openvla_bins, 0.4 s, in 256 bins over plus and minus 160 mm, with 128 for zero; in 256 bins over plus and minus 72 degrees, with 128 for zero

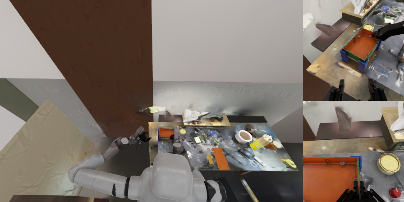R 222 335 1180, 8 -17 98, 100 6 -7, 3. L -29 319 1096, 75 -2 66, 51 65 -56, 49. Camera 1197, -1 -65 -76

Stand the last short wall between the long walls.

128 128 128 127 128 128 55 128 128 128 128 128 128 181
